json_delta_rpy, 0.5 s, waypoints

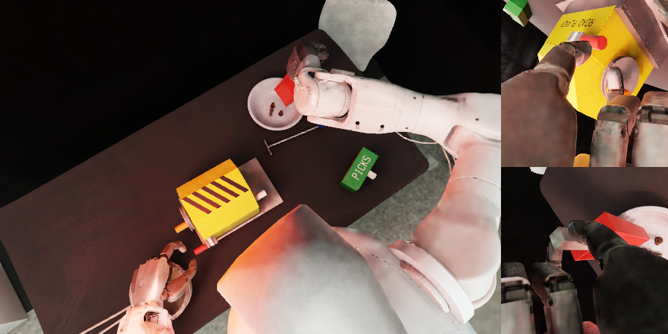R 497 -402 211, 13 -73 -67, -96 8 -28, 14, tips -49 -82 194, -46 -104 195, -28 -77 96, -8 -81 89, 10 -88 81. L 304 153 128, 4 -64 -77, 100 6 0, 27, tips -52 75 195, -51 110 195, -29 79 95, -10 81 92, 9 87 81. Camera 188 45 1038, 22 -17 -96, -61 -79 0

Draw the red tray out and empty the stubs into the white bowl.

{"right": {"position": {"x": -0.4, "y": 7.3, "z": 2.5}, "rotation": {"roll": -2.3, "pitch": 0.0, "yaw": 0.1}, "grip": 0.00, "thumb": {"thumb_x": -0.1, "thumb_y": 0.1, "thumb_z": 0.0}, "index": {"index_x": 0.1, "index_y": 0.2, "index_z": -0.1}}, "left": {"position": {"x": 0.1, "y": 0.0, "z": -0.1}, "grip": 0.30, "thumb": {"thumb_x": 0.3, "thumb_y": 0.7, "thumb_z": -0.3}, "index": {"index_x": 0.3, "index_y": -0.9, "index_z": -0.3}}}
